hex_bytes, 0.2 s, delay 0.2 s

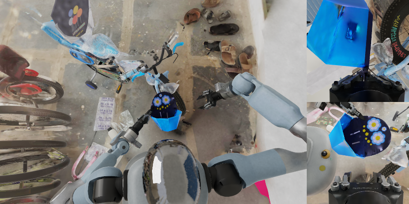R 237 1036 339, -50 86 -3, -6 0 100, 52. L -19 1116 338, 61 11 79, -46 86 24, 4. Camera 1659, -2 95 32, 100 2 0

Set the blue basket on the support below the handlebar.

8EC7C78028467C070A84874471B98394B7ECA1CFFF
